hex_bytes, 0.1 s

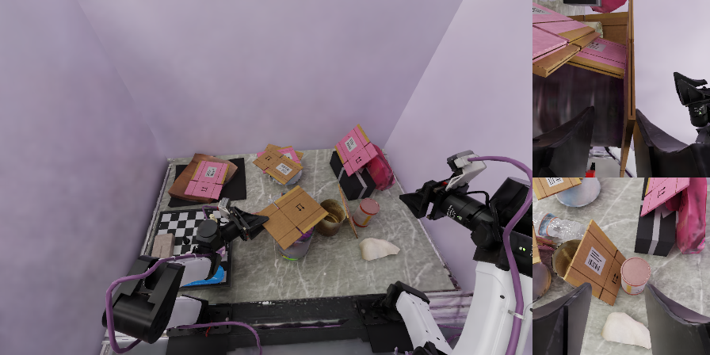R 370 479 321, -30 34 89, 95 0 32, 48. L -28 659 341, 80 4 60, 3 -100 2, 34. Camera 826, -2 78 63, 100 3 0

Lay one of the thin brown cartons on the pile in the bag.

8008008008008008007587FB7FA7FF8047F47F29E7
